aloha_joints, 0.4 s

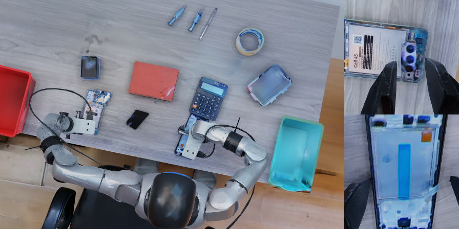R joints -66 -38 81 -7 -18 -11 67, 189 -31 17, -15 14 -98, 18 98 11, 81. L joints -39 100 -86 33 -35 -47 -56, 148 348 45, 1 -35 -94, -100 -7 1, 25. Camera 177 39 1498, 5 1 -100, 20 -98 0
[-0.678, 1.750, -1.504, 0.572, -0.613, -0.826, -0.986, 0.31, -1.143, -0.666, 1.408, -0.118, -0.307, -0.186, 1.168, 0.99]

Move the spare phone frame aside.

[-0.678, 1.750, -1.504, 0.572, -0.613, -0.826, -0.986, 0.31, -1.183, -0.547, 1.441, -0.023, -0.277, -0.120, 1.273, 0.75]
